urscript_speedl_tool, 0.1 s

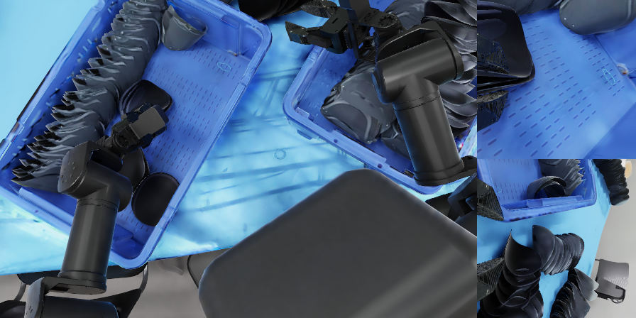R 131 778 465, -60 57 56, 69 1 73, 51. L -217 953 279, 25 80 55, 53 36 -77, 25. Camera 996, 0 99 16, 100 0 0

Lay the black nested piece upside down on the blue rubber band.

speedl(in_tool([-0.008, -0.084, -0.019, 0.13, -0.07, -0.06]), a=5) # right
rq_move(121) # right
speedl(in_tool([0.056, 0.011, -0.055, 0.17, 0.14, 0.14]), a=5) # left
rq_move(255) # left
